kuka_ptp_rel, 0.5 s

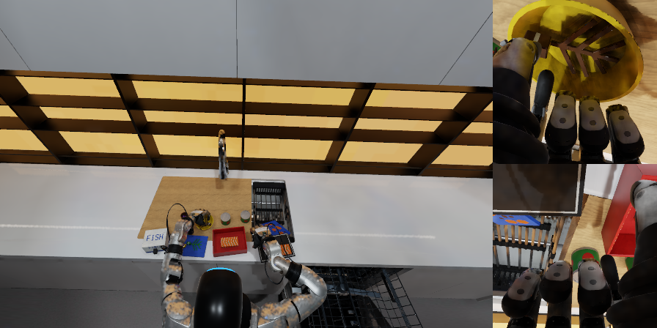R joints -48 -65 41 -36 -13 49 43, 309 -99 103, -2 29 -96, -99 -14 -2, 54, tips -10 -62 143, -10 -131 145, 3 -82 91, 19 -84 92, 32 -91 85. L joints -53 36 -17 42 34 -11 -43, 426 136 37, -9 -51 -85, 99 -9 -6, 20, tips -2 85 137, -1 120 139, 6 89 85, 19 95 84, 32 100 78. Camera -66 -42 963, 71 -1 -71, 1 -100 3

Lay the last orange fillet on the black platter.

R: PTP_REL {A1 -13.38, A2 21.89, A3 16.77, A4 9.37, A5 -9.63, A6 15.48, A7 2.26}
R: GRIP(60.9)
R: SET_thumb({thumb_x -0.6, thumb_y 1.9, thumb_z 0.0})
R: SET_index({index_x -0.8, index_y -2.0, index_z 0.0})
L: PTP_REL {A1 -3.42, A2 2.60, A3 1.30, A4 1.51, A5 -1.58, A6 -1.53, A7 -4.07}
L: GRIP(24.3)
